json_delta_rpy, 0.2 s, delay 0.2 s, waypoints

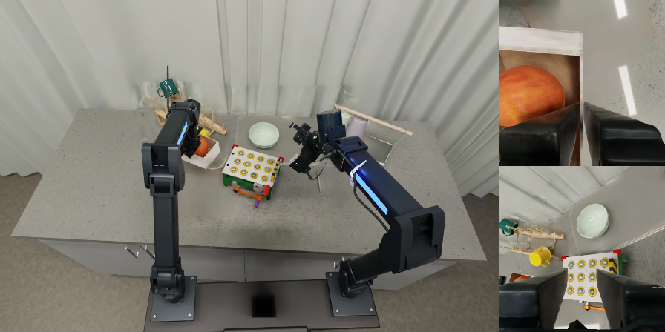R 406 -138 365, 70 27 -67, -26 -77 -58, 30. L 472 249 194, 6 14 -99, -89 46 1, 3. Camera -164 44 1059, 56 -2 -83, -3 -100 0

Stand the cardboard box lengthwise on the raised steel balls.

{"right": {"position": {"x": 0.2, "y": -0.3, "z": 0.2}, "rotation": {"roll": 0.1, "pitch": 0.0, "yaw": -0.2}}, "left": {"position": {"x": -13.3, "y": -70.2, "z": 4.9}, "rotation": {"roll": -0.2, "pitch": -0.8, "yaw": -0.4}, "grip": 0.01}}
